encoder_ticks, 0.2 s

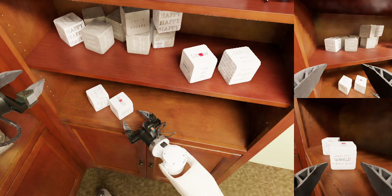R joints -79 -74 48 -89 17 3 0, 497 88 44, 77 63 -11, 64 -77 0, 83. L joints 121 -37 -145 -124 -69 40 -22, 426 340 362, 90 -40 -17, -40 -91 0, 83. Camera 69 20 752, 60 1 -80, 1 -100 0
1149,1210,2597,1037,2243,2080,2050,83,3420,1630,398,633,1267,2498,1797,83

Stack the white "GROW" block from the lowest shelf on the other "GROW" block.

1154,1202,2595,1050,2240,2076,2048,84,3434,1636,390,632,1259,2492,1802,84
